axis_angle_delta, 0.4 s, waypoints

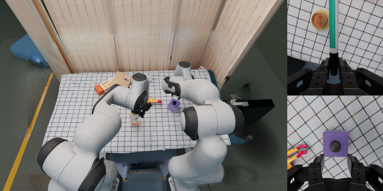R 526 -243 175, 0 0 -100, -59 -81 0, 40. L 344 6 260, -7 -1 -100, 33 -94 -2, 15. Camera -163 -13 1219, 56 0 -83, -1 -100 -1

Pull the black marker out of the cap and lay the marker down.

right position: -0.5 2.6 -0.7; rotation: 0.57 0.82 -0.01 16.3; gripper: 4.0
left position: 2.2 -4.3 -6.0; rotation: 0.02 0.06 -1.00 24.6; gripper: 0.0
